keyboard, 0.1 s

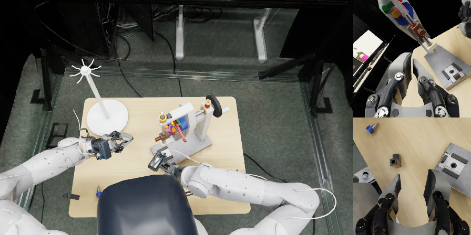R -48 1092 294, -66 69 30, 51 11 85, 40. L -154 1006 404, 98 -7 21, 20 64 -74, 0. Camera 1255, 2 90 44, 100 -2 0

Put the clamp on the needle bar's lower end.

R> a9 f21 s6 q1 L> a4 w2 k4 e1 l2
